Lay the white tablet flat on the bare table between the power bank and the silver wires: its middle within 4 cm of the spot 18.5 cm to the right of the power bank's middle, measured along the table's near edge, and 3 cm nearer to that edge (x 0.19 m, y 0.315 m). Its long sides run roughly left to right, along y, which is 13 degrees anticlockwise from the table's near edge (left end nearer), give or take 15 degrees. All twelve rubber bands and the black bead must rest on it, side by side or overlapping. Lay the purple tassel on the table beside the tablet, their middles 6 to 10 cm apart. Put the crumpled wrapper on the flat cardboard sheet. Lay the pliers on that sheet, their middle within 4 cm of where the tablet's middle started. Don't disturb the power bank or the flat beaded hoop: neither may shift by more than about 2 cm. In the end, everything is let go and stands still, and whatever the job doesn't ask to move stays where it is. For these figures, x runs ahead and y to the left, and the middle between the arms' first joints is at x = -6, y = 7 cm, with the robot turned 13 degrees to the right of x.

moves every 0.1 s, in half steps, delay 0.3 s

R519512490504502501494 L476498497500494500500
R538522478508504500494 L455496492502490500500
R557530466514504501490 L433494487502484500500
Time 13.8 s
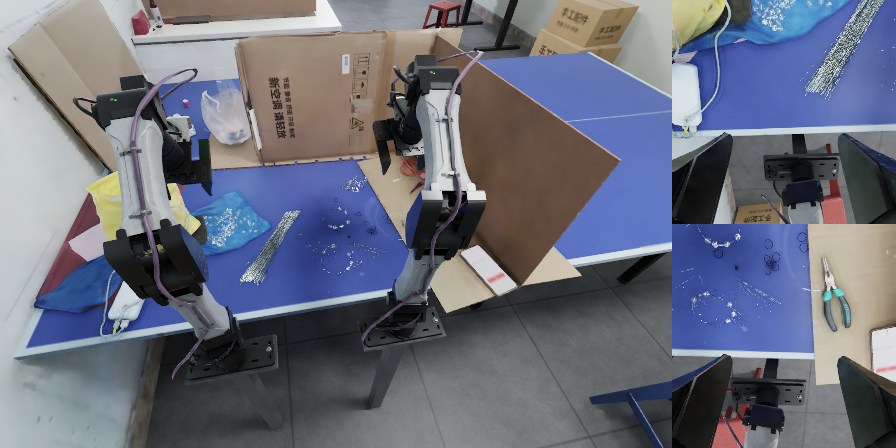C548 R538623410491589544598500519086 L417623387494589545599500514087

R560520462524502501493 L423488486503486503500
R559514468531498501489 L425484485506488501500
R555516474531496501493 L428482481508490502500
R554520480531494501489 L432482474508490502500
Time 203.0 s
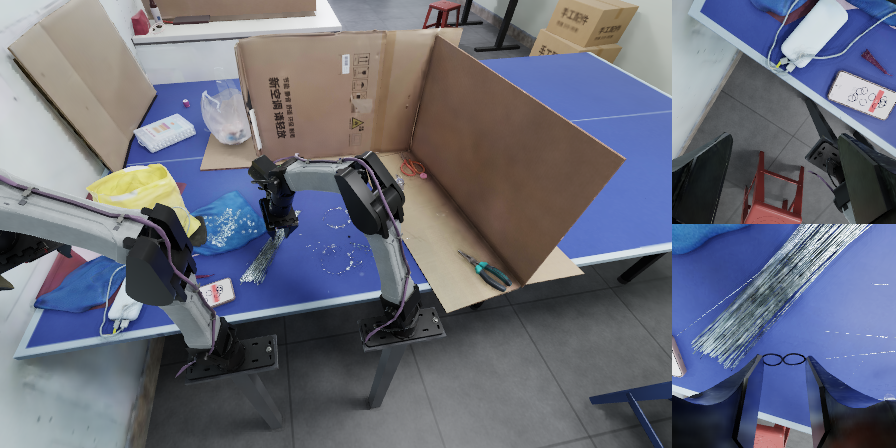C548 R455680401473594522590516541034 L367618333461583539571500571087

R404510462513454505500
R405510460513454505500
R405510458513454507500
R406510456513454507500
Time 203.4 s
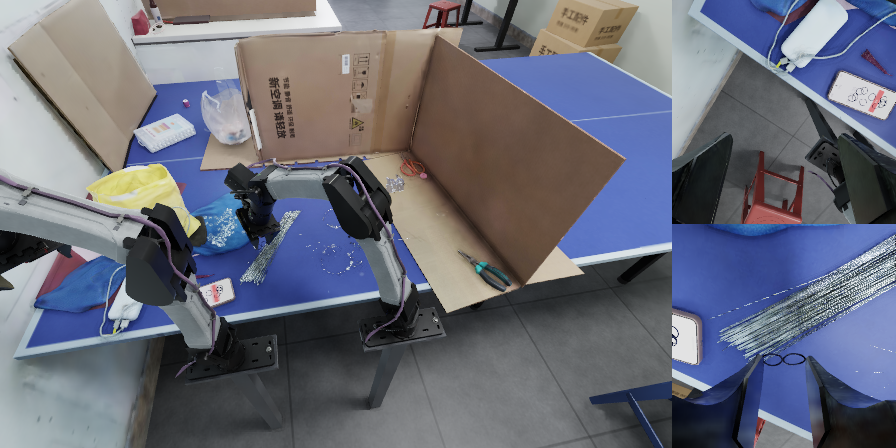C548 R443679394468592520579514560034 L367618333461583539571500571087

R408512452513454507500
R407512448513454507500
R408512446511454507500
R408512444511452507500
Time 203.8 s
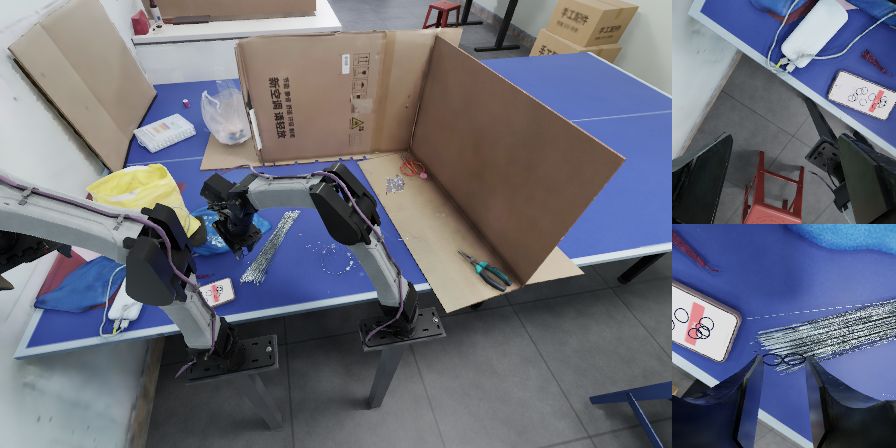C548 R431679385463591518564512576034 L367618333461583539571500571087

R413514443511452507500
R420518437509452504500
R423522431508452502500
R424526429508452500500
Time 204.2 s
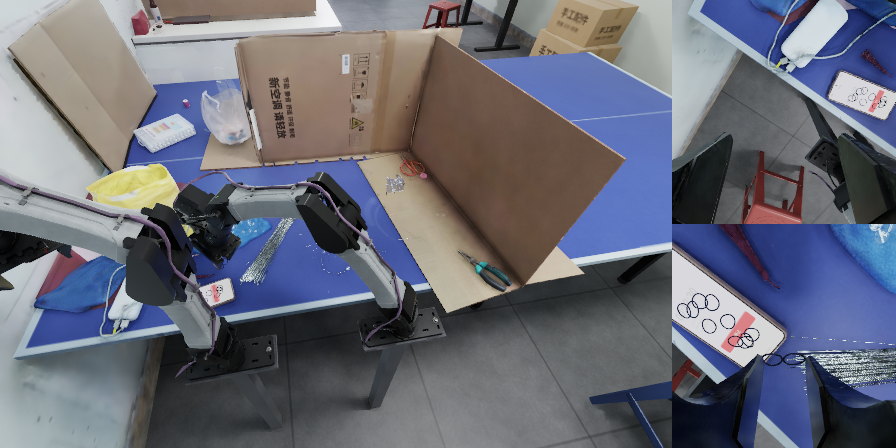C548 R419678377456589515546508588034 L367618333461583539571500571087

R428530428508452500500
R435538426509452498500
R439544425507452497500
R449552437505458495500
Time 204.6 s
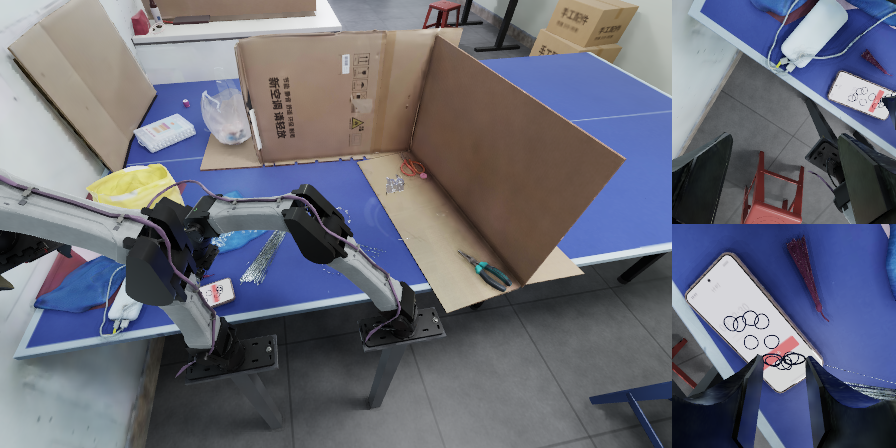C548 R407678367452587510527504596034 L367618333461583539571500571087

R463556448504464493500
R480558469502476490500
R492558482498484489500
R497552487498488491500
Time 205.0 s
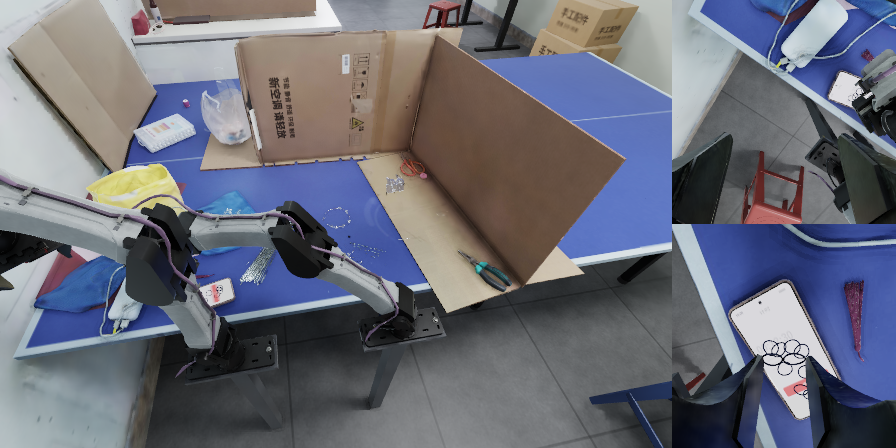C548 R398681357450587504507500600034 L367618333461583539571500571087

R494546488497490495500
R494540488497492497500
R492538488497492497500
R492538488497492497514
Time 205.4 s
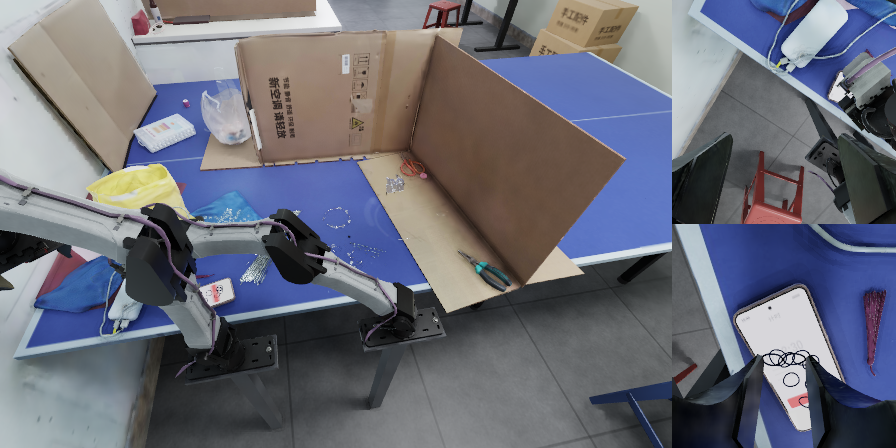C548 R398686355454589502502498600034 L367618333461583539571500571087

R492538488497492497510
R492538488497492497505
R492538488497492497500
R492532490498492498500
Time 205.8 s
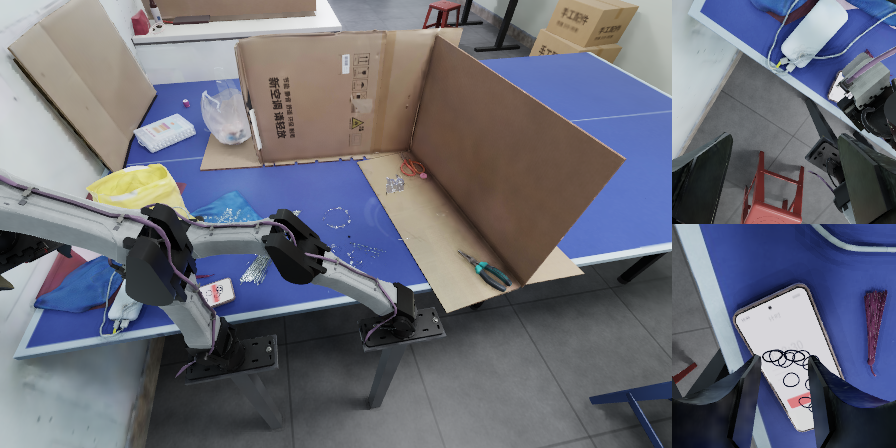C548 R398686355454589502502498600042 L367618333461583539571500571087

R491516494
R489496495501496504500
R484470496500498510500
R484456498501500513500
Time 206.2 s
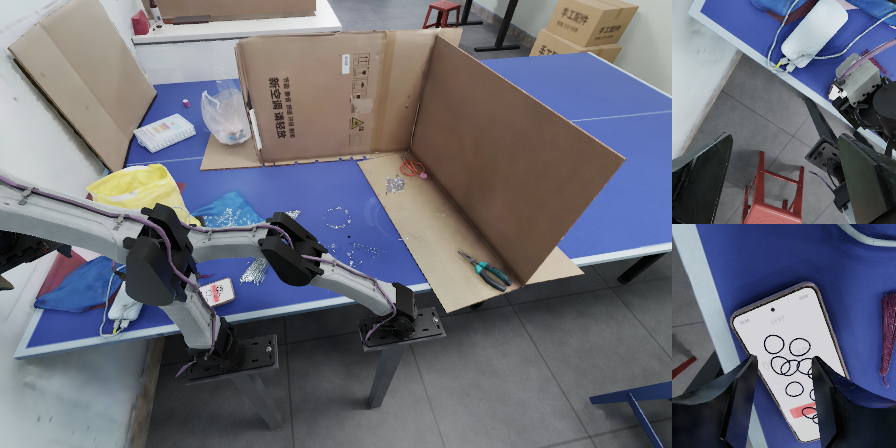C548 R399692354457590500500500600044 L367618333461583539571500571087

R484428500502500517495
R483402502503500521495
R485402503503502521494
R485406503503502521494
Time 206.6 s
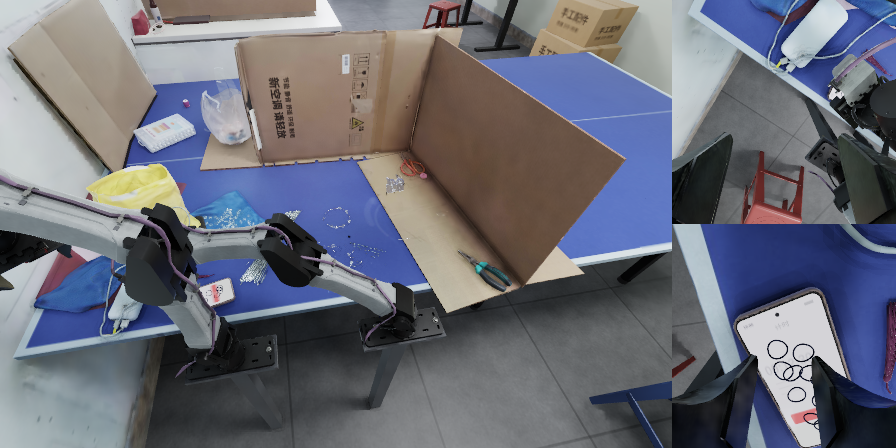C548 R398692353456590499498500600043 L367618333461583539571500571087

R487414503502502519494
R491428502501502515494
R495440503502502511494
R495442503502502511494
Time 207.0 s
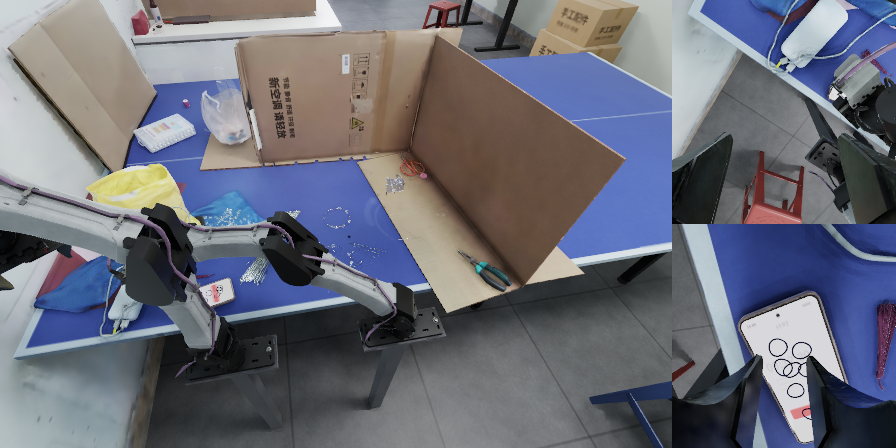C548 R397688353453588499498500600034 L367618333461583539571500571087

R497444503502502511495
R497452503502502509500
R500472502
hold
